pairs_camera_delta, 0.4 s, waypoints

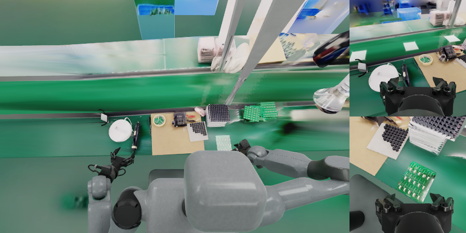R 351 211 1315, -22 6 97, 84 -49 22, 89. L -269 190 1155, 23 -47 85, 97 22 -14, 89. Camera 1358, 0 -40 -92

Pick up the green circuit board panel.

R: position x=+5 y=+9 z=+2 rotation rx=-1.1 ry=+1.1 rz=-0.6
